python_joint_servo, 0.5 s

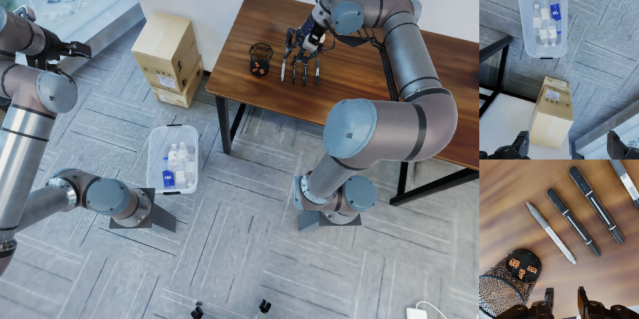R joints 85 -86 95 -89 -67 -141, 491 -210 116, -12 41 -90, -72 -66 -20, 30. L joints 72 -126 111 -103 -81 -16, 378 472 267, 49 0 -87, -1 100 -1, 87. Camera -201 -16 909, 35 0 -94, -1 -100 0
right.servo_j([1.483, -1.508, 1.658, -1.553, -1.163, -2.463])
right.gripper.move(0.030)
left.servo_j([1.262, -2.194, 1.934, -1.790, -1.420, -0.274])
left.gripper.move(0.087)

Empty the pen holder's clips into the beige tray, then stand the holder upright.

right.servo_j([1.453, -1.317, 1.493, -1.166, -0.768, -2.301])
left.gripper.move(0.088)
